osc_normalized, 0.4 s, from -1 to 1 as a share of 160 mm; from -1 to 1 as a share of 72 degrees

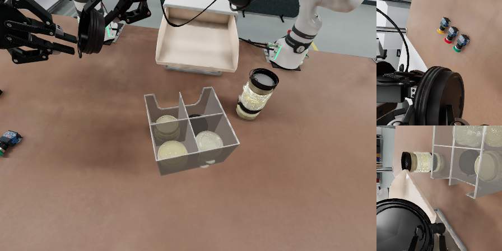R 590 -260 335, -44 74 -50, 26 -43 -87, 24. L 552 -197 386, 43 -71 -56, -31 47 -83, 35. Camera 932 5 567, -59 2 -81, -9 99 9

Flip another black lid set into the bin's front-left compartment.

[-0.201, -0.144, 0.282, 0.000, -0.001, -0.001, 0.45, -0.009, 0.591, -0.330, 0.091, 0.433, 0.236, 0.99]
